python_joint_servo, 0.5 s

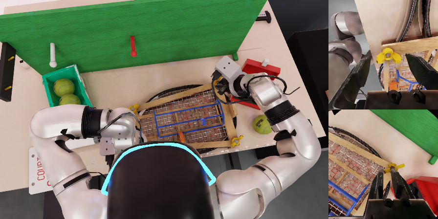R joints -45 -74 30 -1 50 57 33, 326 -218 75, 44 32 -84, 64 -77 4, 16. L joints -95 46 -79 -35 56 -82 -35, 149 67 71, 1 0 -100, 100 -5 1, 72. Camera 59 -4 692, 31 -4 -95, -11 -99 0
right.servo_j([-0.787, -1.292, 0.527, -0.017, 0.869, 0.991, 0.572])
right.gripper.move(0.016)
left.servo_j([-1.663, 0.800, -1.380, -0.607, 0.976, -1.430, -0.603])
left.gripper.move(0.072)

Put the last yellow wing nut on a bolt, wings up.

right.servo_j([-0.724, -0.991, 0.113, -0.054, 1.324, 1.467, -0.302])
right.gripper.move(0.000)
left.servo_j([-1.729, 0.811, -1.447, -0.633, 1.030, -1.367, -0.520])
